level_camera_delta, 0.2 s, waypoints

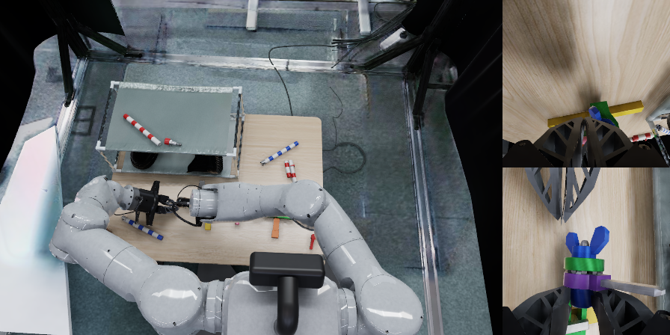R -185 1247 381, -27 92 29, 7 -28 96, 20. L -262 1250 368, 71 70 3, 12 -16 98, 0. Camera 1304, 0 92 38, 100 0 0

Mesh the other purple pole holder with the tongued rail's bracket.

R500500501500500500516 L500500500
